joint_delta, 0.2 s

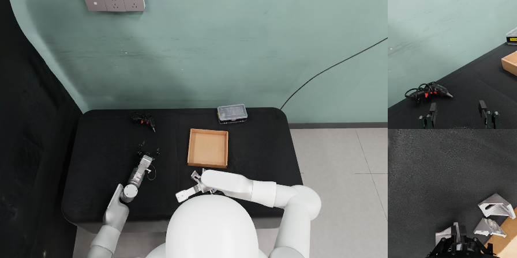R joints 67 26 -91 -100 -24 52 73, 390 -47 44, 22 0 -98, 89 40 20, 7. L joints -11 34 26 -80 -14 -8 1, 579 224 96, 95 -30 -12, -32 -89 -33, 70. Camera -5 44 1288, 50 -3 -87, -3 -100 2

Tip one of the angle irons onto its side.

R565427399540500524521493
